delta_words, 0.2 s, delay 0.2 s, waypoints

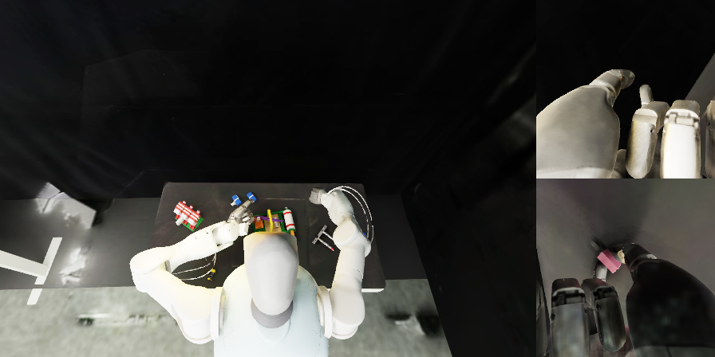R 310 1359 725, 29 87 41, 82 0 -58, 16, tips -34 -83 199, -31 -105 199, -18 -76 102, 2 -77 94, 20 -85 82. L -59 1141 600, 74 -27 62, 7 94 33, 16, tips -43 87 193, -42 110 193, -20 77 100, 0 79 94, 18 86 83. Camera 1366, 1 84 54, 100 -1 0

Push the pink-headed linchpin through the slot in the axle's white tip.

R right 0 cw 1 close 16t502496498i501505498r500500500 L left 1 tipaway 0 open 2t500501500i500499500m500500500r500500500
